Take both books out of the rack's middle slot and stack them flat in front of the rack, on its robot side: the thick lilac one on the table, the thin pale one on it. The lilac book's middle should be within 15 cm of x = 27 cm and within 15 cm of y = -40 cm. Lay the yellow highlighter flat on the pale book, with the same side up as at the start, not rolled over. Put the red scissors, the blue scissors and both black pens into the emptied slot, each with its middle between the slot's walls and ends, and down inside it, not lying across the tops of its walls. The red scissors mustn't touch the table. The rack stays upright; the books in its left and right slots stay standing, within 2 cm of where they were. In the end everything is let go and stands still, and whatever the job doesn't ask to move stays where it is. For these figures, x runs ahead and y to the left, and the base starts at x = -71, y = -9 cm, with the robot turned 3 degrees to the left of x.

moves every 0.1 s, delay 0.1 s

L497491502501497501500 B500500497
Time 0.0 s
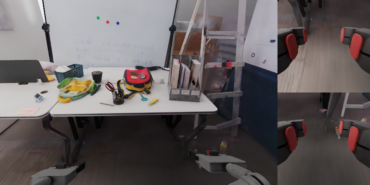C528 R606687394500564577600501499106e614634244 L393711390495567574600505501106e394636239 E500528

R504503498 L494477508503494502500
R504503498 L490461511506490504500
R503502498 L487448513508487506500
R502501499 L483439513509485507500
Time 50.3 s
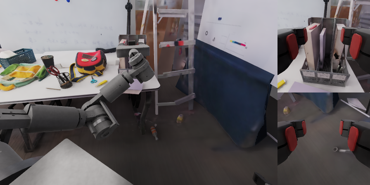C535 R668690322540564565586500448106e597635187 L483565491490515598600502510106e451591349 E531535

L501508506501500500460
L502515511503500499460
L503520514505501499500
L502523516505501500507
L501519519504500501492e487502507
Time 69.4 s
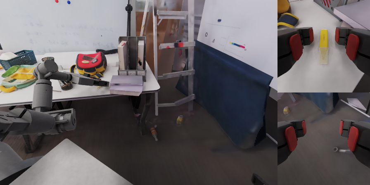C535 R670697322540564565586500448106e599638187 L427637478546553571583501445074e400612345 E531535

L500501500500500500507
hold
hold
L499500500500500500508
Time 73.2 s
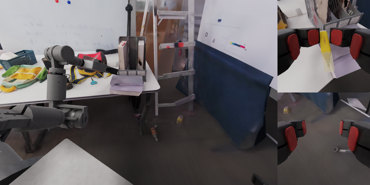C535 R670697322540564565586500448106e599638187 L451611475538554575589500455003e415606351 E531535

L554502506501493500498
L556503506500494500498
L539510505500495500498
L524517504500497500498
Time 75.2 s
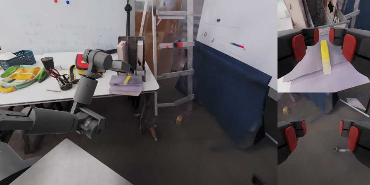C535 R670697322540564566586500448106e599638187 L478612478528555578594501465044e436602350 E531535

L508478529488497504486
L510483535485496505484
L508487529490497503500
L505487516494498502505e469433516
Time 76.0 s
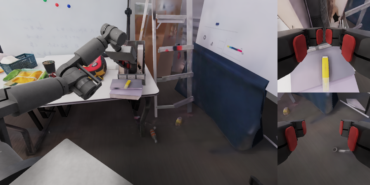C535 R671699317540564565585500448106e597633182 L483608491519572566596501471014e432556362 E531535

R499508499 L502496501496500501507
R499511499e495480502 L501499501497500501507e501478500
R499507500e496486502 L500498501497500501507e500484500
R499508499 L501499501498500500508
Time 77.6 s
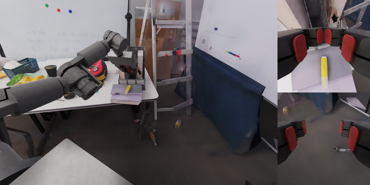C535 R665718320540565565585500447106e589638186 L479621495519574564596501471004e428559365 E531535

Re502514497 L500500500500500500507e498514501
Re502514497 L500499500500500500507e497514501
Re502514497 L500500500500500500507e497514501
Re502514497 L500499500500500500507e497514501
Re502514497 L500500500500500500507e498514501
Re502514497 L500500500500500500507e497514501
Re502514497 L500500500500500500507e497514501
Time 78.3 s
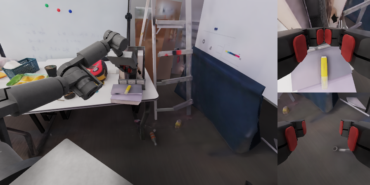C535 R665718320540565565585500447106e589638186 L479621495519574564596501471004e428559365 E531535

Re502514497 L500500500500500500507e498514501
Re502514497 L500500500500500500507e497514501
Re502514497 L500500500500500500507e497514501
Re502514497 L500500500500500500507e497514501
Re503514497 L500500500500500500507e498514501
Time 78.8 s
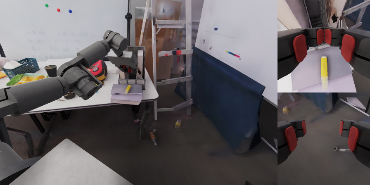C535 R665718320540565565585500447106e589638186 L479621495519574564596501471004e428559365 E531535

Re502514497 L500500500500500500507e498514501
Re502514497 L500500500500500500505e497514501
Re502514497 L500500500500500500506e497514501
Re502514497 L501500500500500500507e498514501
Re502514497 L500500500500500500507e497514501
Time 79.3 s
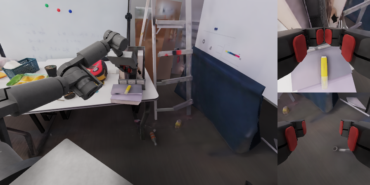C535 R665718320540565565585500447106e589638186 L479621495519574564596501471004e428559365 E531535

Re503514497 L500500500500500500506e497514501
Re502514497 L500501500500500500506e497515501
Re502514497 Le497515501
Re502514497 Le497514501
Re502514497 Le497514501
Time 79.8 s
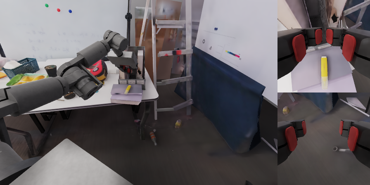C535 R665717320540565565585500447106e589638186 L479621495519574564596501471012e428559365 E531535

Re502514497 Le498514501
Re502514497 Le498514501
Re502514497 Le497514501
Re502514497 Le497514501
Re502514497 Le498514501
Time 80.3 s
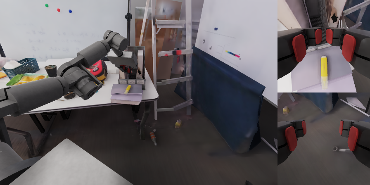C535 R665717320540565565585500447106e589638186 L479621495519575564596501471015e428559365 E531535

Re502514497 Le497514501
Re502514497 L500500500500500500507e497514501
Re502514497 L499500500500500500507e497514501
Re502514497 L500500500500500500507e498514501
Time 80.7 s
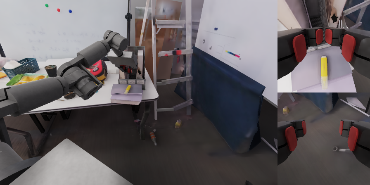C535 R665717320540565565585500447106e589638186 L479621495519574564596501471007e428559365 E531535

Re502513497 L500500500500500500508e498514501
Re502513497 L500500500500500500508e497514501
Re502513497 L500500500500500500507e497514501
Re502513497 L500500500500500500507e497514501
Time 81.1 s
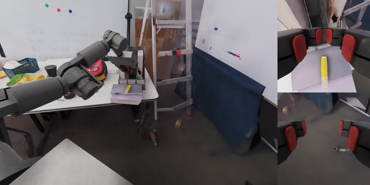C535 R665717320540565565585500447106e589638186 L479621495519574564596500471008e428559365 E531535

Re502513497 L500500500500500500507e497514501
Re502513497 L500500500500500500508e498514501
Re502513497 L500500500500500500508e497514501
Re502513497 L500500500500500500507e497513501
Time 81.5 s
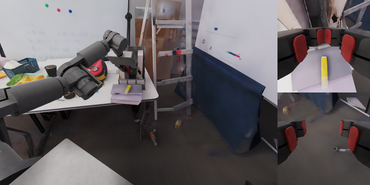C535 R665717320540565565585500447106e589638186 L479621495519574564596500471005e428559365 E531535

Re502513497 L500500500500500500507e497514501
Re502513497 L500500500500500500508e498514501
Re502513497 L500500500500500500508e497514501
L502506507502500499507
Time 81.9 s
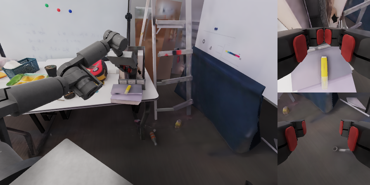C535 R665717320540565565585500447106e589638186 L479621495519574564596500471004e428560365 E531535

L504512513505500499507
L505516516506500499505
L504520517506499498506
L503519511504499499506
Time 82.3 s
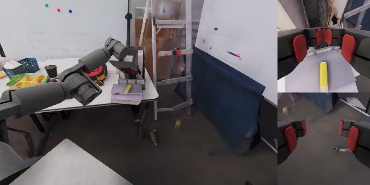C535 R665717320540565565585500447106e589638186 L481627500521570569596500471007e427567365 E531535

L501519504
L501515499
L500512497e494518498
L499507494e493518498
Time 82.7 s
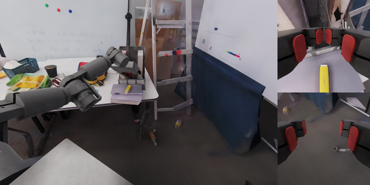C535 R665717320540565565585500447106e589638186 L482634502520568571596501471007e426573365 E531535

R500502499e499495501 L499503492
Re499491501 L499503491500500500505
R500494501 L499500491501500500505e494514497
L500499491501500500505
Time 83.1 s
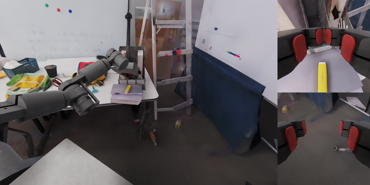C535 R665718319540565565585500448106e589638186 L482634499521567571596501471006e424578364 E531535

L500500491500500500505
L499495498499500500507
L500490503499500500507
L501478501500500500520
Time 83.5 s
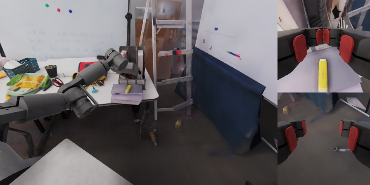C535 R665717320540565565585500448106e589638186 L481633497520567571596501472007e422580364 E531535

L501471498501500500520
L500474497500500500508
L500478497500500500509
L500487499500501500511
